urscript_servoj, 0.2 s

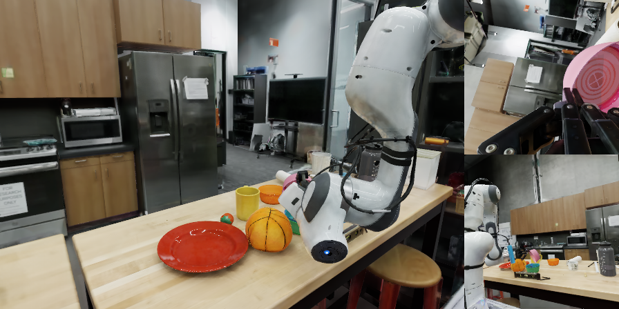R joints 14 12 16 -154 -111 86 68, 494 2 177, 75 -65 11, -1 -18 -98, 2. Camera -27 660 459, 77 -59 -24, -60 -80 0
servoj([0.2417, 0.2029, 0.2870, -2.6941, -1.9397, 1.4979, 1.1830])
rq_move(249)

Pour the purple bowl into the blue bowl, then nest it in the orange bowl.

servoj([0.2413, 0.2069, 0.2892, -2.7029, -1.9192, 1.5014, 1.1736])
rq_move(255)
